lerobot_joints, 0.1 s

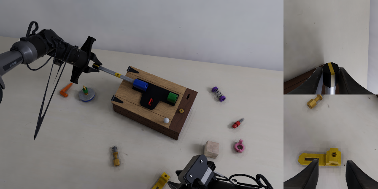R joints 12 89 -14 -76 -39 38, 198 -124 67, 28 68 -68, 86 -49 -13, 33. L joints 0 123 -95 -35 43 -48, 523 209 122, 45 -40 -80, 79 -24 56, 20. Camera 9 -63 697, 59 12 -80, 20 -98 0
{"right_j1.pos": 11.9, "right_j2.pos": 88.6, "right_j3.pos": -13.7, "right_j4.pos": -76.3, "right_j5.pos": -38.9, "right_j6.pos": 37.6, "right_grip.pos": 34, "left_j1.pos": -0.4, "left_j2.pos": 123.3, "left_j3.pos": -94.6, "left_j4.pos": -35.2, "left_j5.pos": 43.3, "left_j6.pos": -48.2, "left_grip.pos": 20}

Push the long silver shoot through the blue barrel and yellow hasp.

{"right_j1.pos": 11.6, "right_j2.pos": 88.6, "right_j3.pos": -13.1, "right_j4.pos": -76.6, "right_j5.pos": -38.0, "right_j6.pos": 38.2, "right_grip.pos": 32, "left_j1.pos": -0.4, "left_j2.pos": 123.3, "left_j3.pos": -94.6, "left_j4.pos": -35.2, "left_j5.pos": 43.3, "left_j6.pos": -48.2, "left_grip.pos": 0}
